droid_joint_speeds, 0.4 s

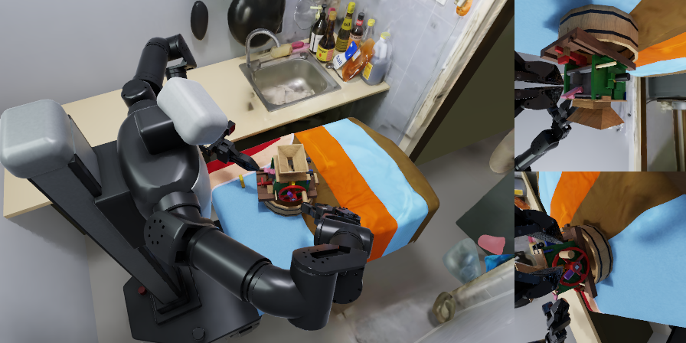R joints -136 -55 159 -113 90 -8 -33, 405 -143 194, 4 73 -68, -90 32 29, 39. L joints 79 112 12 -139 147 -31 -45, 304 86 170, 60 -80 -11, 7 -9 99, 0. Camera 32 -555 1146, 23 53 -82, 92 -40 0

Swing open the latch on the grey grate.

[-0.01, -0.01, 0.00, -0.01, 0.01, 0.00, 0.00, 0.57, 0.13, 0.12, 0.18, 0.01, 0.11, -0.08, 0.00, 1.00]
